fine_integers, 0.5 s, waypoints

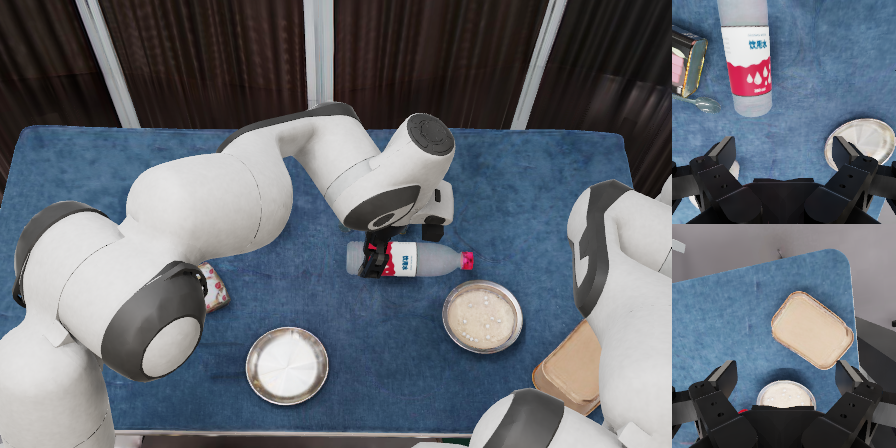R 327 -493 245, 1 1 -100, -98 19 -1, 85. L 434 -101 165, 1 23 -97, -100 3 -1, 85. Camera -204 -56 1359, 50 0 -87, 0 -100 0
32683,-49268,24455,-19988,24103,-27,8491,43402,-10085,16502,-20614,21264,2338,8495

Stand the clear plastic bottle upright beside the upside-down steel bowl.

32857,-49515,24105,-20081,24155,0,8491,47577,-21345,11201,-20136,20553,3413,8495
